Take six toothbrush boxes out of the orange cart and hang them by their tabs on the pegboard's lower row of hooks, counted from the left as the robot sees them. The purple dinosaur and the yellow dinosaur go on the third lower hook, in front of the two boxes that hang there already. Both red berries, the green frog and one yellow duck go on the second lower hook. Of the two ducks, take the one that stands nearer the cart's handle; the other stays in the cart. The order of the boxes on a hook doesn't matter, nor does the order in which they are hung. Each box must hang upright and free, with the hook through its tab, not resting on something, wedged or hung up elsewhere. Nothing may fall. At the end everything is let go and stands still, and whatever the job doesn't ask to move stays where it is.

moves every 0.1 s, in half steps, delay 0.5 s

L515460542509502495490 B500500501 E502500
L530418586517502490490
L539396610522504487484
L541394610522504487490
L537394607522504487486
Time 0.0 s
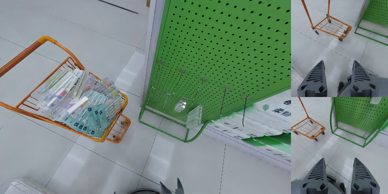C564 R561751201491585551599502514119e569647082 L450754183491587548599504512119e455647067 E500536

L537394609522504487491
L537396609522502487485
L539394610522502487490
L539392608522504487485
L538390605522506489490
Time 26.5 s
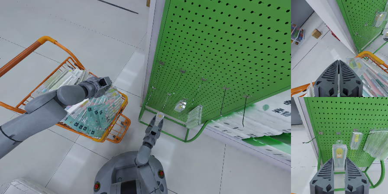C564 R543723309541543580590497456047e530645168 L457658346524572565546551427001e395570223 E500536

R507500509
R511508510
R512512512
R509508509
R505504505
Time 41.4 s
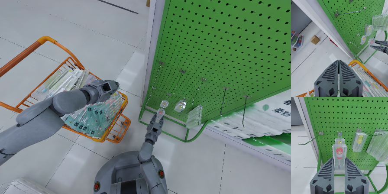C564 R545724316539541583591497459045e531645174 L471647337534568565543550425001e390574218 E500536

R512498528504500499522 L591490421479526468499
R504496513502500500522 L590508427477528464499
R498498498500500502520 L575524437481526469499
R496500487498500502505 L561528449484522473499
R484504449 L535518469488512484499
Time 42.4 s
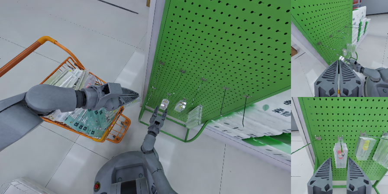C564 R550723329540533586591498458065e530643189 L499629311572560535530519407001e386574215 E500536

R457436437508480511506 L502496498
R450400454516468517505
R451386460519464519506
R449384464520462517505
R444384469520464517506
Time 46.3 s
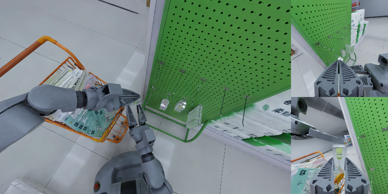C564 R493647307471498596591531528045e554644147 L501629310573559534529518406006e386575215 E500536

L497500504
L488492500
L479484495
R522520499498502500490 L462470484500498500500
R543542497496504497490 L449464476
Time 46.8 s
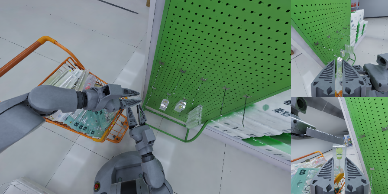C564 R493647307471498596591531528045e554644147 L501629309574559533529517406028e386575214 E500536

R562566491491510495490 L415482473493484503509
R563578487487516494490 L389498471489472504509
R572600481479528489490 L369518472485462508514
R579618474472538484490 L361528471483458507511
R570628464468540483490 L359532468483458507515e466496418
R568626464468540483490 L359532468480458509511e475496423
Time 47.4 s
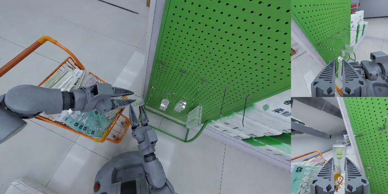C564 R496650307472499596591530527045e555644147 L494624307573559534530518406028e382573210 E500536

R566622468470538485490 L364546461479458507515
R561616473472534488490 L366538465483460507511
R558614479474532488490 L367540468485464508512
R563616483476532486490 L375538469485468506508
R559600497481524489490 L391540473487472504505
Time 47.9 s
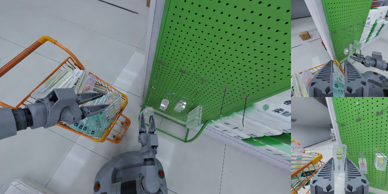C564 R516678301502521598598520494045e547641141 L460624300556567550561508421050e371568188 E500536

R549578512487518492490 L400538477489476504500
R540552528494512497490 L418532481493480503500
R528532539 L427530485493484503500e502500472
R519518533 L428542481491486503500
R514512524 L425558472490486502500
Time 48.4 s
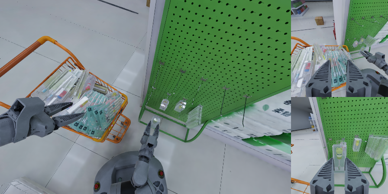C564 R531708295533541585593502463045e533641147 L429632293536576555582502443068e368563173 E500536

R512508512 L421574464486484500500
R512504504 L418586457484482500500
R508504499 L448564468488490500500
R508502499 L486546474490498500500e498516498
R508502499 L499510492
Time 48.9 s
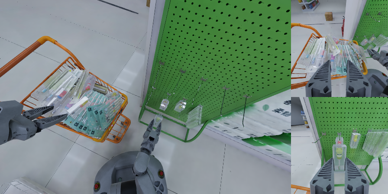C564 R538719301539543581591499458045e530643158 L409636291525578557590503457068e368562165 E500536

R506502499 L500504498
R504500501 L498502500
L496502497
hold
hold
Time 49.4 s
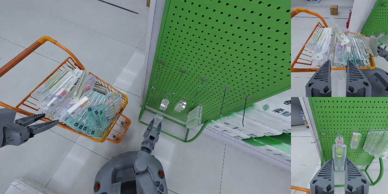C564 R538719302539543581590499457045e530644160 L397646286520582554593501464068e368566161 E500536

hold
hold
hold
R502502500 L503512505502502498500
R502504502 L506522511503506496500
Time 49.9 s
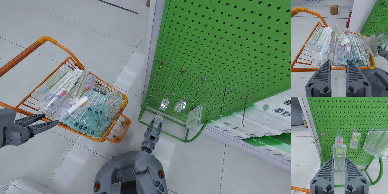C564 R539719302539543581590499457045e530644160 L396647285520582554593501464068e368567162 E500536

R501504504 L506532511503508496495e497542506
R501504506 L507522519505508497495e497550506
R503502509 L514538512501504494500
R503502509 L513530518
R503502509 L512524524
R502502510 L510522528e503544523
R504502511 L505512521502500500460e502536516
R504504511 L511508510500502498460
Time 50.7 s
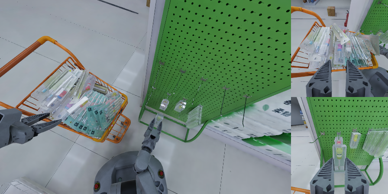C564 R540720303539544581590499457045e530644161 L397653288524581554591500459064e368573163 E500536

R505508509 L503504505500500498460
R505508509 L502504502500500498460
R504508513 L502504500500500500460
R506508515 L500506500
R502506510 L500506500
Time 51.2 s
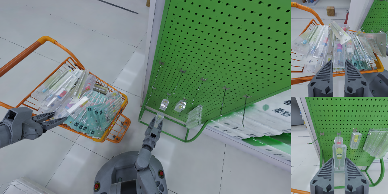C564 R541720305539544581590499457045e530644163 L399659292524580555591500459051e368581167 E500536

R499502504 L500504500
hold
L500504500
L500504498
L500504498
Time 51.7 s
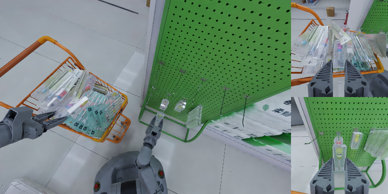C564 R542722308539544581590499457045e530645166 L400659293525580555591500459051e368581167 E500536

L500504498
L500504500
L500504500
L500504498
L500504498
L500504498
L500504498
R503504509505500497490 L490502476
R507508519509498493490 L479502454
R508506526507498493490 L477510440
R510504526505500495490 L482522433e502512446
R512502528505500495490 L488518433492502499490e503532452
R514500528507500495490 L493504440493500495490
R514500528507500497490 L497458465
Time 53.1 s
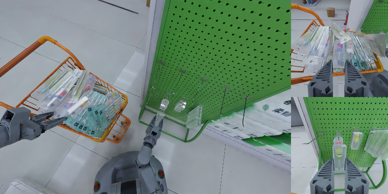C564 R543723310540541582590499457045e530645168 L398657291524579556591501459051e368580164 E500536

R514500528505500497490 L503430478
R514500528505500497490 L519414493504504503490
R514500528505500497490 L530418501509504505490
R513500522505500497522 L568444502519508509490
R510498516502500498522 L596460509530510513490
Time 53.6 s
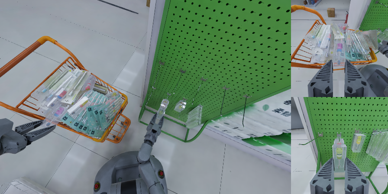C564 R545724316541535584590498457045e530645177 L392653279525579555591500459051e368579152 E500536

R505498509502500498520 L620476506535514511490
R504500503 L626482507536514514490e513558470
R495498483498500500500e510508473 L628480509538514514490e510534473
R485494465e512512447 L631484506536514514490
R476498434494500501500 L627488505536514514490
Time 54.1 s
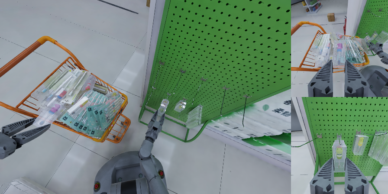C564 R548725322542531585590498457054e529644185 L400635279522575562590510457051e368580149 E500536

R469498414494500501500 L622482508538514516490
R464486416495496505506 L612492507536514514490e497492518
R467476422498496512506 L598494509536514514490
R471452435503492523505 L582506504528512512490
R472436443507488531500 L570502507527510510490
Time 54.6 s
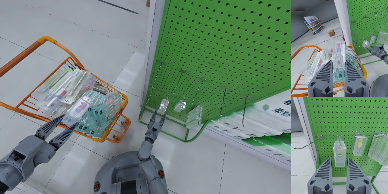C564 R546723320542531586590499457065e530644183 L427631281521557579582534454051e371593144 E500536

R476414448510486538505 L556490515529510510490e504526541
R473406449511486544500 L548492517527508510490e512544530
R473394449515484547505 L548502515525508510490
R476390448515484547500 L548498519529508510490
R471388449513486545500e529452413 L554504520531508511490
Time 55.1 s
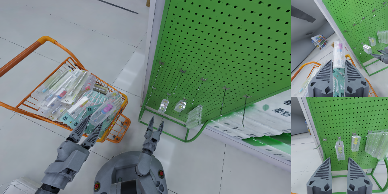C564 R538713303534535587591511460071e535644156 L455633283525532591571559460050e371595151 E500536

R465390452513486545500e522452424 L558510519533510511490
R458396455513486545500 L567514522537512512490
R456398457512486540500 L576522522538512514490
R455398463511488536500 L582526523542512515490
R449398464511490534500 L585526523544514515490
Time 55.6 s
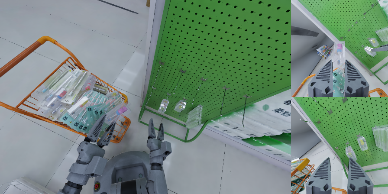C564 R530685292507531595581554477077e546636132 L469636285530514594560574470050e375606160 E500536

R439400464511488536500 L568520518534512513490
R443400465511488536500 L548512517525508510490
R465442478507492521500e493478481 L525504510514504504490
R489484490501498506500e491490491 L509498505
R499504496 L504496501
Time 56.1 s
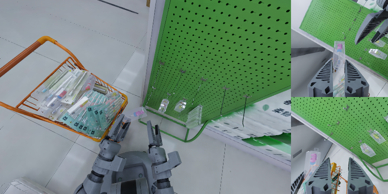C564 R519656283487517598557582493077e551627118 L488643288541487590546588492050e386623167 E500536

R498504498 L502496498
R498504498 L502496498
R498504498
hold
hold
